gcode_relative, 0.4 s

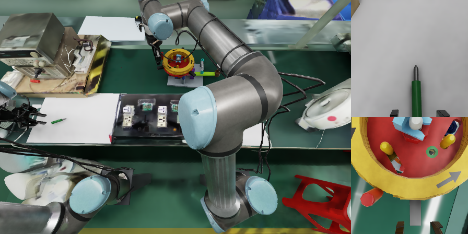R 648 106 189, 0 1 -100, -96 -29 0, 31. L 339 745 63, 13 -36 -92, -94 -35 0, 44. Camera 76 1 753, 38 0 -93, 1 -100 0

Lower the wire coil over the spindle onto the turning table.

T1 G91 G1 X-0.1 Y0.2 Z0.5 A0.0 B0.0 C0.0 S30.5
T2 G91 G1 X0.0 Y0.0 Z0.0 A0.0 B0.0 C0.0 S44.4
